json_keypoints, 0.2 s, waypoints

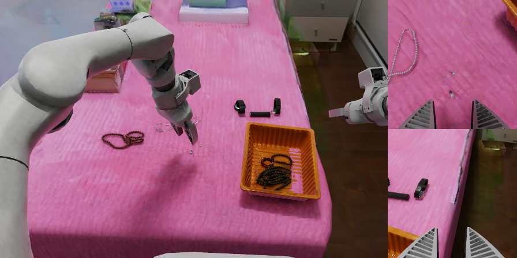R 712 -358 153, 70 12 -71, 18 -98 1, 36. L 662 88 93, 21 -18 -96, -65 -76 0, 50. Camera -57 21 805, 72 5 -69, 5 -100 -2
{"right": {"points": [628.4, -372.2, 237.8, 707.3, -330.5, 153.0, 717.1, -385.2, 153.4]}, "left": {"points": [636.6, 109.8, 208.1, 639.2, 61.5, 92.8, 684.3, 114.7, 92.7]}}

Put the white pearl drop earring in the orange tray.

{"right": {"points": [628.5, -372.2, 237.8, 707.2, -329.4, 152.8, 717.3, -386.3, 153.2]}, "left": {"points": [638.0, 109.1, 202.4, 640.0, 60.2, 87.1, 686.4, 114.9, 87.0]}}
